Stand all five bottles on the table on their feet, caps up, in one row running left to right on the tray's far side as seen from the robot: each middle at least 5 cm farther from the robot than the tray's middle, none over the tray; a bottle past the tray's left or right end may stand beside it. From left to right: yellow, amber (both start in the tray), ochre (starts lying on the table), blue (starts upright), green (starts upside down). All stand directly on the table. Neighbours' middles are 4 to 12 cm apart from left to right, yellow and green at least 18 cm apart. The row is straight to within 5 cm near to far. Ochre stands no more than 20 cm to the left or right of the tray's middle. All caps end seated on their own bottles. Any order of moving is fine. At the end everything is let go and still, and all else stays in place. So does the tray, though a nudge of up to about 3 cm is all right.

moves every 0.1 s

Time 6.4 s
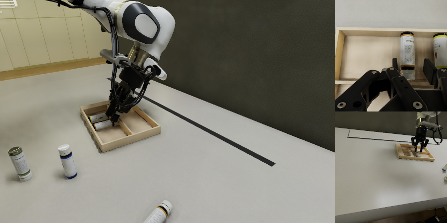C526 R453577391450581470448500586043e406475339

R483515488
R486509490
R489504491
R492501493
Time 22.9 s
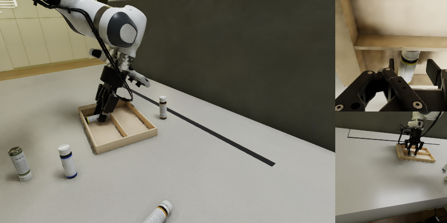C526 R441581400461589475551498414051e417471320

R495504501
R496503502
R496503502502502500500
R496502501
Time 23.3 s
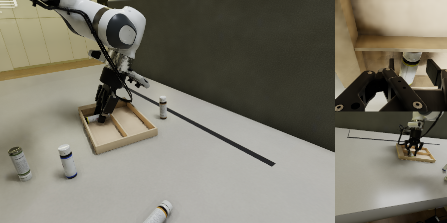C526 R441582400461589476551499414051e417471319

R497501501502501501460
R497499501501501501460
R498498502501500501460
R499498502501500500461
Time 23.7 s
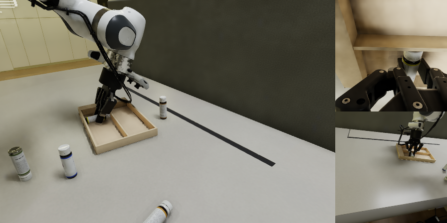C526 R440582400461589477550500413026e418471318

R499499502500500500472
R499500501500500500475
R500500500500500500476
R500500500500500500476
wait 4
R500494500
R500487500
